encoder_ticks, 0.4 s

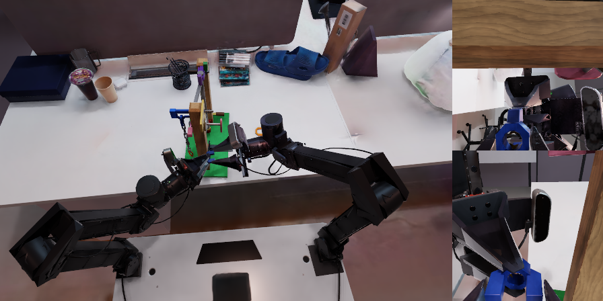R joints 29 87 46 24 -62 -16, 251 21 191, -6 99 -14, 100 6 -2, 37. L joints -42 72 11 65 11 -93, 245 49 186, 61 -79 6, 2 9 100, 22. Camera -145 8 863, 52 -3 -85, -8 -100 -2
2375,3036,2571,2321,1342,1869,37,1575,2873,2174,2793,2178,988,22

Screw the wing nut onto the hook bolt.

2377,3036,2571,2323,1346,1869,0,1573,2872,2172,2795,2175,988,32
